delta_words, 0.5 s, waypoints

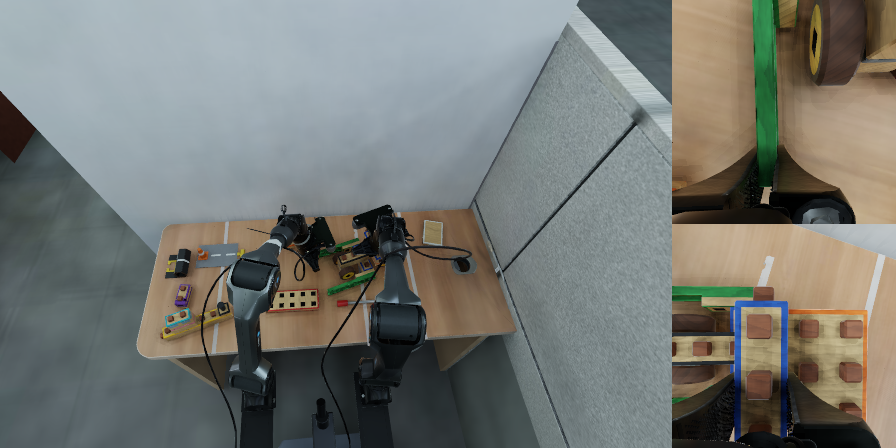R 122 896 521, -4 95 32, 94 -7 34, 31. L -65 1004 549, 22 97 8, 36 0 -93, 9. Camera 1026, 0 83 56, 100 0 0

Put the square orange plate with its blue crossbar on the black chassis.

R left 2 up 3 away 5 tipaway 2 ccw 1 close 31 L right 0 close 9
